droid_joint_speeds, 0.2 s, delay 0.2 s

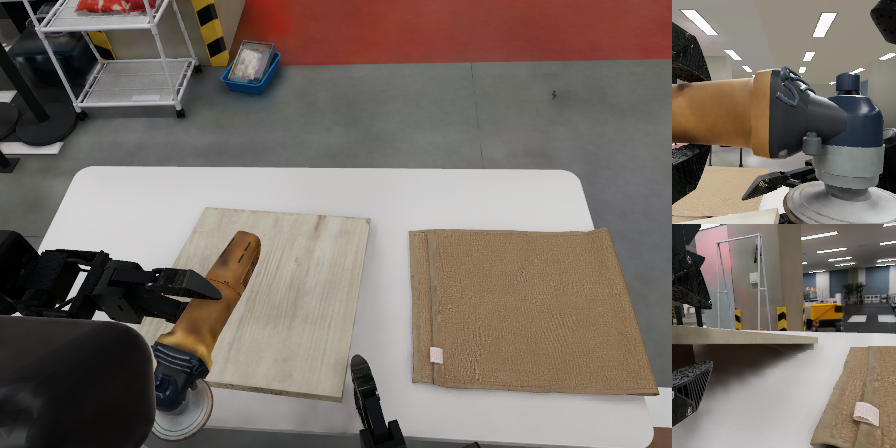R joints 47 -28 12 -122 -103 -5 14, 309 -165 98, 92 33 -20, -20 -3 -98, 49. L joints -25 49 -34 -98 -38 -66 -3, 318 9 285, -7 -100 -4, -3 4 -100, 50. Camera 17 -207 886, 59 10 -80, 7 -100 -7

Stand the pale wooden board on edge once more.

[0.01, -0.03, 0.03, -0.02, 0.68, -0.22, 0.04, 0.46, 0.00, 0.00, 0.00, 0.00, 0.00, 0.00, 0.00, 0.91]
